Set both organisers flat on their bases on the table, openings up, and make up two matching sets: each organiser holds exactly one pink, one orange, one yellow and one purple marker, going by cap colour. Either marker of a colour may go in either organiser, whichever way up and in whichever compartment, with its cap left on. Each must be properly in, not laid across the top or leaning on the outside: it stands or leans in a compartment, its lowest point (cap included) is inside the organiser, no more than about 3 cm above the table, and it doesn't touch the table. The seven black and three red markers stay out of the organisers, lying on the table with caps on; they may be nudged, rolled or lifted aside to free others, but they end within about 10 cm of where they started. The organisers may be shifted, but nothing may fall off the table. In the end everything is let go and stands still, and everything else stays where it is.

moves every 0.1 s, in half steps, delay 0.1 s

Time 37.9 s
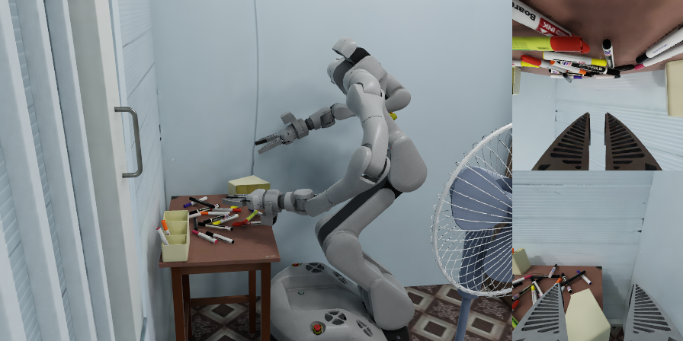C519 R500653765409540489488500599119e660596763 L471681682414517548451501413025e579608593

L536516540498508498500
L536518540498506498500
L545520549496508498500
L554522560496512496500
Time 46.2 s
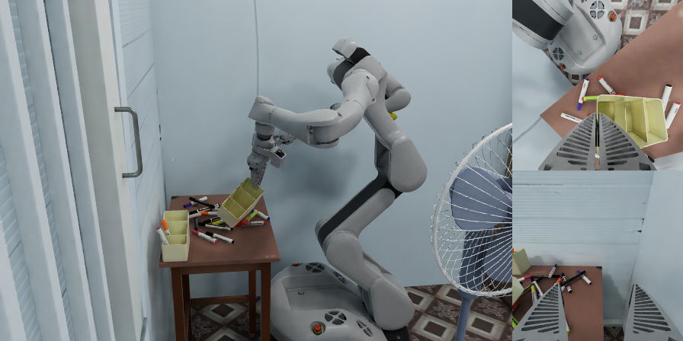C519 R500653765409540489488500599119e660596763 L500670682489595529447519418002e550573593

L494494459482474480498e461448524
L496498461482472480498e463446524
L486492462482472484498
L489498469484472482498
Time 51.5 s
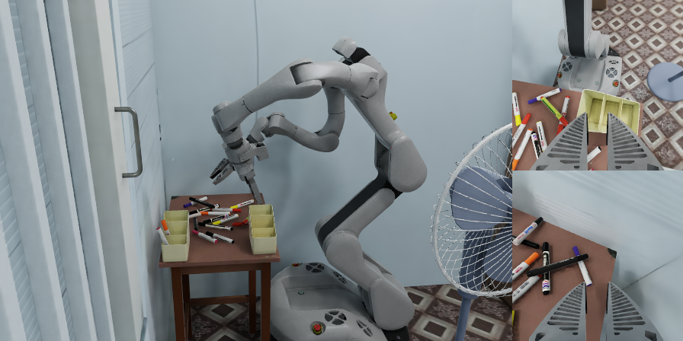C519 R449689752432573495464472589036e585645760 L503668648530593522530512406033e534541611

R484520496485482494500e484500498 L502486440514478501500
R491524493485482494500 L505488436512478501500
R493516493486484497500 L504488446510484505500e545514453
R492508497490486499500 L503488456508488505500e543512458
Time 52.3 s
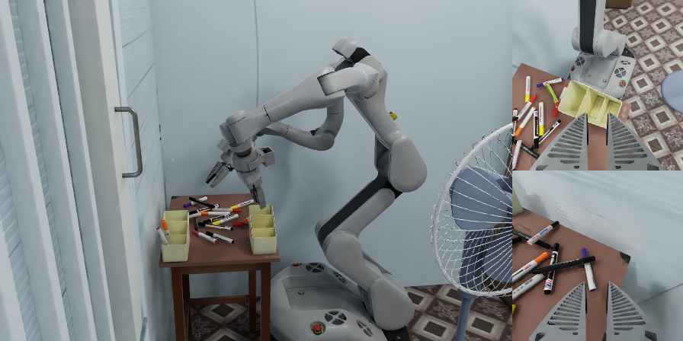C519 R446693752438573472447487584036e579645765 L504664631521590537547524415033e547544597

R498502496 L500496482
R496500500498496502500 L502498484500496502500
L501498488
R498506498492492501500 L501500492
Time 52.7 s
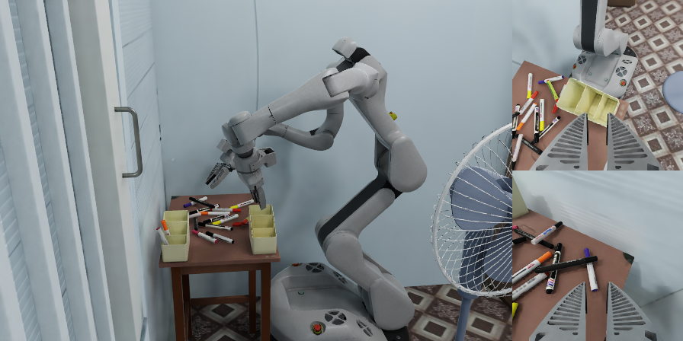C519 R445694751439572468445489583036e578645765 L504663628519590539549525417033e549545595

R501510494486488499500 L500502496
R498512498484486500500 L500502496
R496506500488488501500e488498533 L500502496
R496502500496494502500e495498526 L500502496
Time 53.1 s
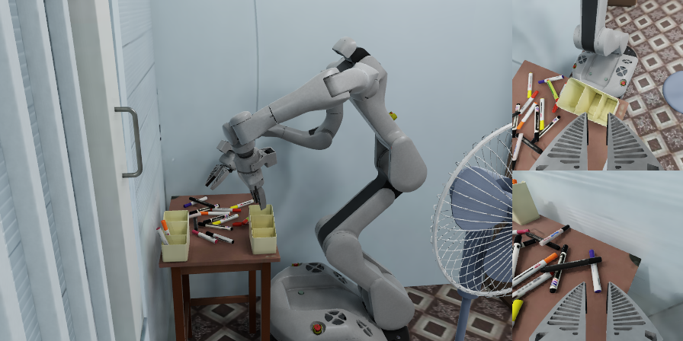C519 R446696750442569457438498579036e577645768 L504663628519590539549525417033e549544595

R495498506 L500502496
hold
hold
R500498496
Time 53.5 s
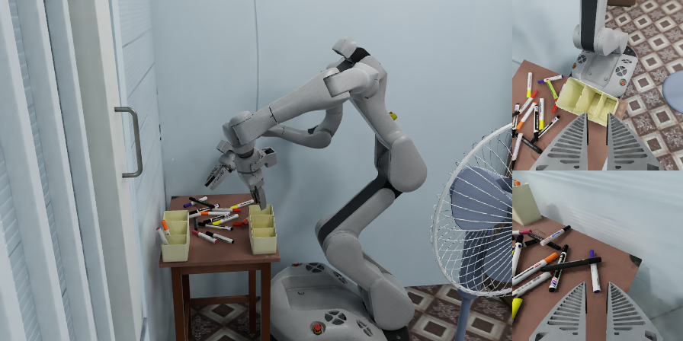C519 R445696751442569456438498578036e576645771 L504663628519590539549525417033e549544595

hold
hold
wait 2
R493520493498502500500
R487534489494504501500
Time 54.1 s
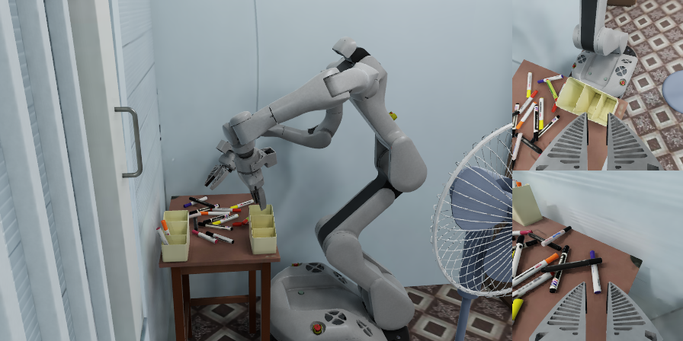C519 R445696750442568456438497578036e577645770 L504663627519590539550525417033e549544595

R487538487494506501500
R487528495
R490524495
R490518497
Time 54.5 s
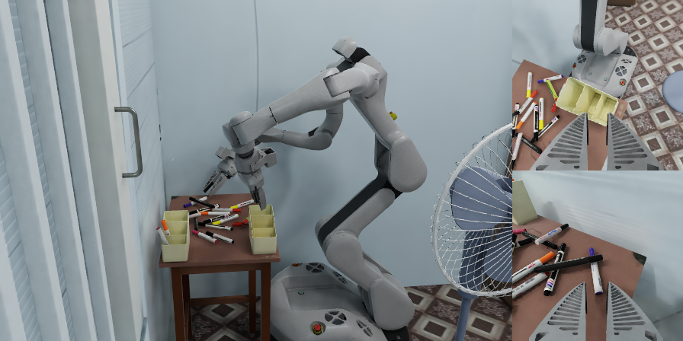C519 R443703748440567456440499580036e577645767 L504663627519590539550525417033e549544595

R490514495
R492508495
R494506495
R494508497
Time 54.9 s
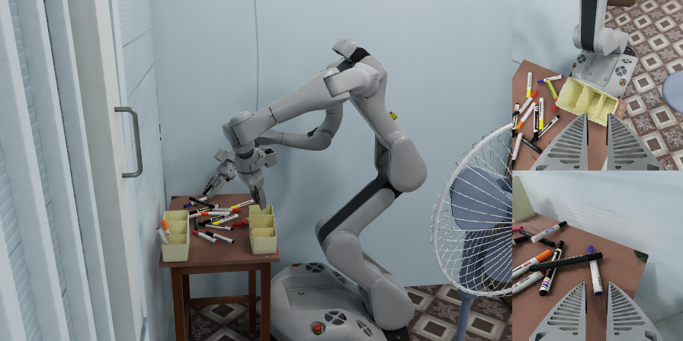C519 R442706748440567456440499580036e576645766 L504663627519590539550525417033e549544595

R494508495
R494506495
R494504497
R494504497
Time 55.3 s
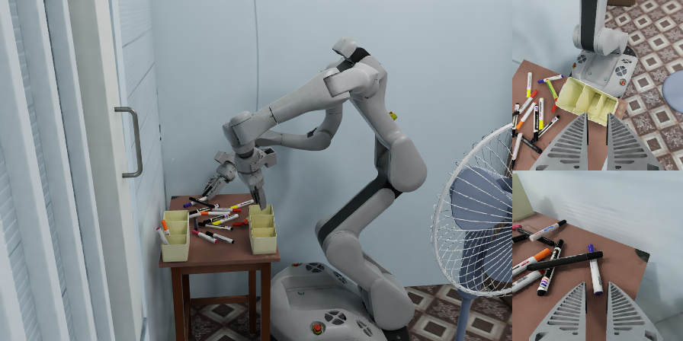C519 R441707747440567456440499580036e575645766 L504663627519590539550525417033e549544595

R496502498498500500484
R496500498498500500484
R496498500500500500493
R496498502
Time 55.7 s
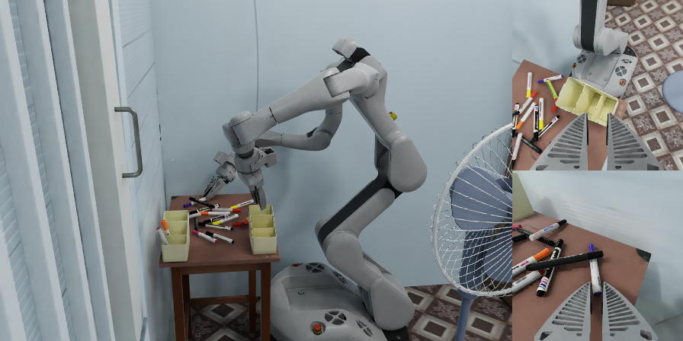C519 R441708747440567455440500580019e575645766 L504663627519590539550525417033e549544595

hold
hold
hold
R500500502500500500496
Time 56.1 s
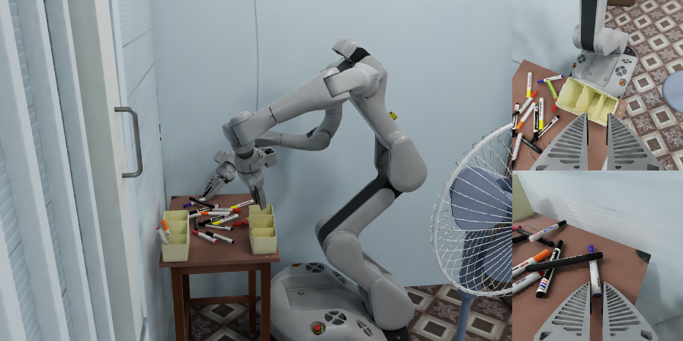C519 R441707747440566455440499580019e575645766 L504663627519590539550525417033e549544595

hold
hold
hold
hold
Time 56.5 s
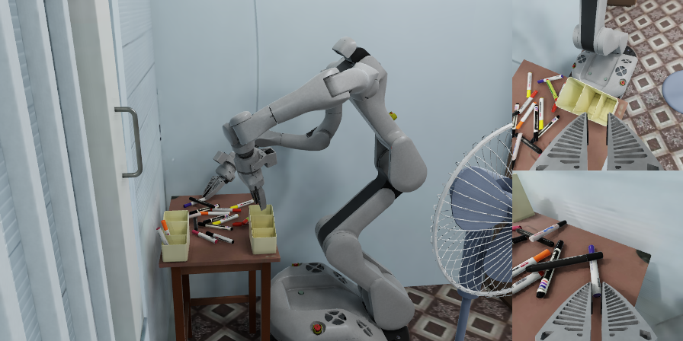C519 R441707747440566455439500580015e575645766 L504663627519590539550525417033e549544595

hold
R500500502500500500493
R500500500500500500493
R500500500500500500494
R500500500500500500495
R500500500500500500495
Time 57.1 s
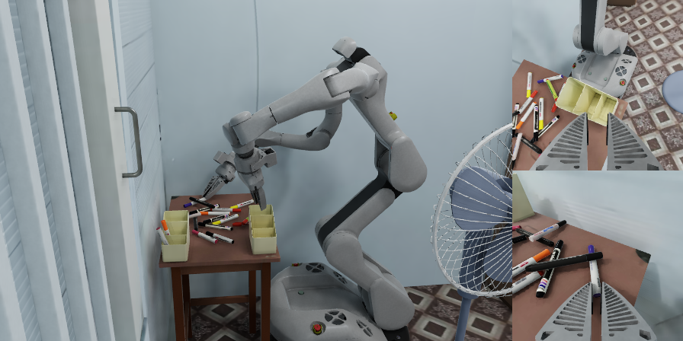C519 R441707747440566455439500580014e574645766 L504663627519590539550525417033e549544595

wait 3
R502494502502500496490
R504488502507500493490
R510476505512500485490
R513468509514500479490
R514460518519502476490
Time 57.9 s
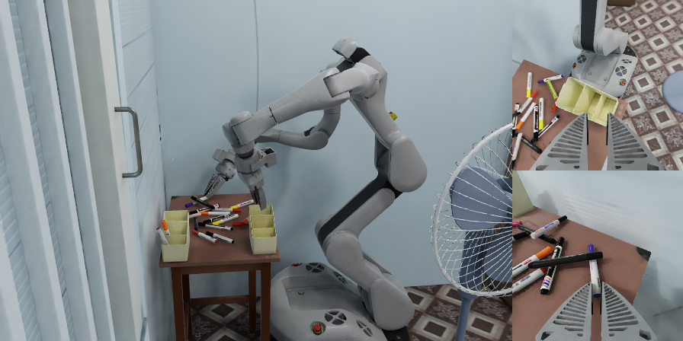C519 R443705748446573459439500579014e571644768 L504663627519590539550525417033e549544595

R518456522521502476490
R523466531514502485490
R526478537507502495490e500494556
R539494532e525500551
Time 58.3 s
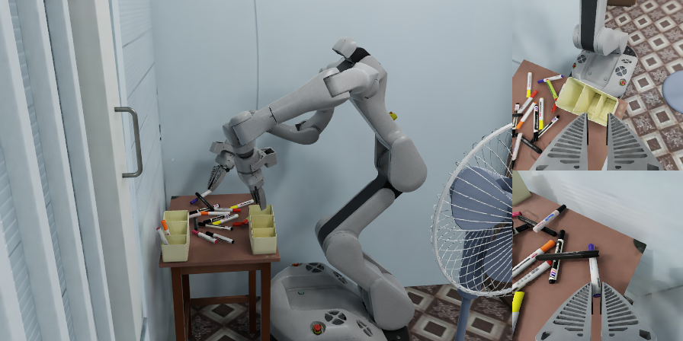C519 R447699752456584467439499579014e564642776 L504663627519590539550525417033e549544595

R549502533
R531474509
R516446480500496498490
R496426445505484507490
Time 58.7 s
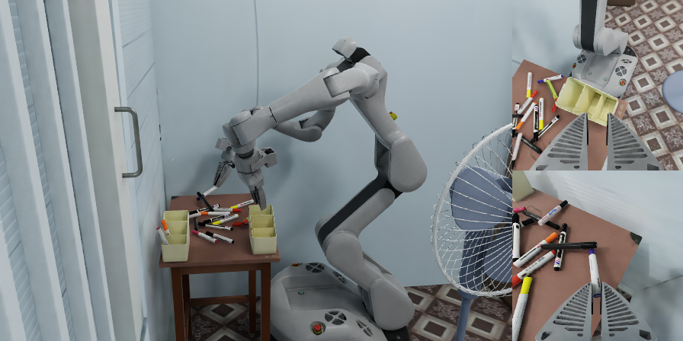C519 R454695755457585468439499579014e567642783 L504663627519590539550525417033e549544595

R484420428509474513490
R486436424509474511490e457480522
R489452434511480511490e463484510
R493460435509480511490
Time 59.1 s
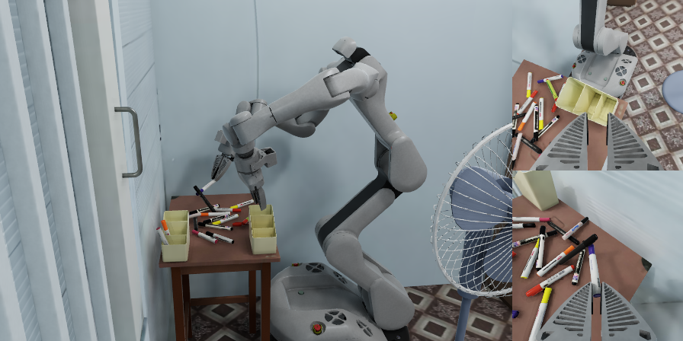C519 R452683742457584466428490568014e560639787 L504663627519590539550525417033e549544595

R497472455503488506490
R497474455505486507490
R503476438509480509490
R501470430509478511490
